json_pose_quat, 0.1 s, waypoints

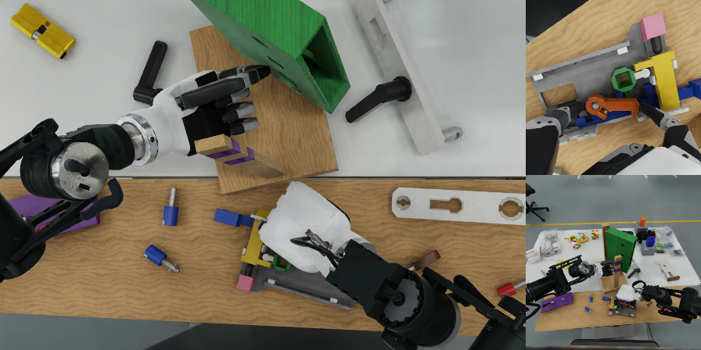R 280 -37 32, -15 8 -99, 43 90 1, 59, tips -2 96 206, -4 175 214, -13 120 143, -34 125 144, -52 130 146. L 479 0 154, 49 -87 0, 35 20 -92, 0, tips 11 126 201, 12 147 205, 20 119 144, 41 125 145, 59 131 146. Camera 317 -162 859, 6 22 -97, 12 -97 -21
{"right": {"position": [0.280, -0.037, 0.032], "rotation": [0.082, -0.220, -0.972, -0.022], "gripper": 0.059, "thumb": [-0.002, 0.096, 0.206], "index": [-0.004, 0.175, 0.214], "middle": [-0.013, 0.120, 0.143], "ring": [-0.034, 0.125, 0.144], "little": [-0.052, 0.130, 0.146]}, "left": {"position": [0.479, 0.000, 0.154], "rotation": [0.316, -0.035, 0.708, -0.631], "gripper": 0.000, "thumb": [0.011, 0.126, 0.201], "index": [0.012, 0.147, 0.205], "middle": [0.020, 0.119, 0.144], "ring": [0.041, 0.125, 0.145], "little": [0.059, 0.131, 0.146]}}

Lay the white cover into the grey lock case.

{"right": {"position": [0.286, -0.047, 0.069], "rotation": [0.086, -0.222, -0.971, -0.026], "gripper": 0.063, "thumb": [-0.002, 0.097, 0.206], "index": [-0.004, 0.173, 0.214]}}
